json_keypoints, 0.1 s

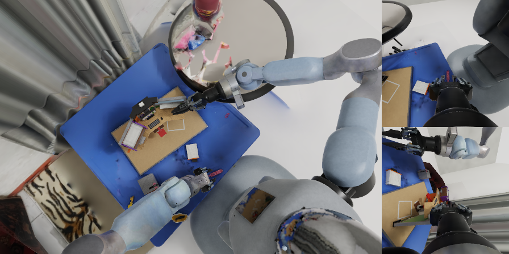R 458 -71 232, 38 91 -15, 22 7 97, 19. L 197 -11 63, -21 -47 -85, -92 40 1, 32. Camera 267 52 1304, 10 -11 -99, -73 -69 0
{"right": {"points": [411.6, -180.3, 250.3, 453.5, -72.3, 213.5, 462.0, -69.7, 251.4]}, "left": {"points": [222.7, 45.6, 165.7, 173.4, -1.0, 63.4, 220.7, -21.5, 63.0]}}

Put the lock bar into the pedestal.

{"right": {"points": [411.5, -180.2, 250.4, 453.2, -72.2, 213.0, 462.0, -69.5, 252.0]}, "left": {"points": [220.2, 43.4, 158.7, 170.4, -2.9, 56.5, 218.0, -23.7, 55.9]}}
